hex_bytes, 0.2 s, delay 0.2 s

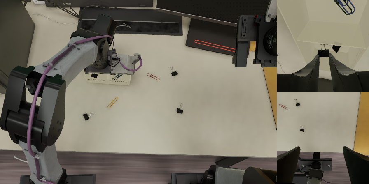R 277 500 275, 0 86 50, 100 -1 1, 87. L -134 784 389, 1 98 21, -7 21 -98, 19. Camera 818, 2 93 36, 100 -3 0

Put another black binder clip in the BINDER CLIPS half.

8008008008008008000027FD7FD7FB800800800FFF
